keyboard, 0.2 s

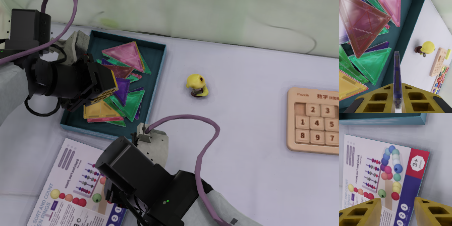R -74 743 150, -37 88 30, 91 41 -8, 33. L -109 729 328, 69 70 20, 66 -72 23, 4. Camera 817, 0 94 35, 100 0 0

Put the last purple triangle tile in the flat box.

R> a5 f4 s21 i2 e4 l3 L> d2 f6 x4
